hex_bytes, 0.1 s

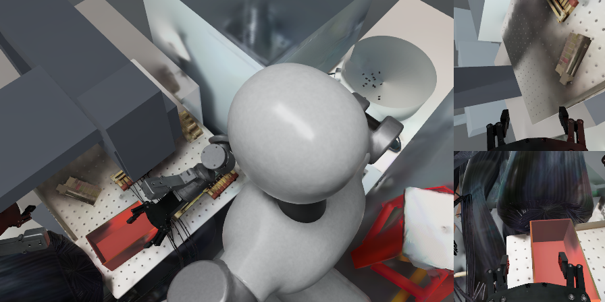R -206 957 267, -73 40 -55, -60 -1 80, 69. L -489 920 340, 19 52 83, 10 83 -54, 70. Camera 1085, 0 89 45, 100 0 0

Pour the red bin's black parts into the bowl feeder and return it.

7FC8027DD80080080000E800800800800800800010
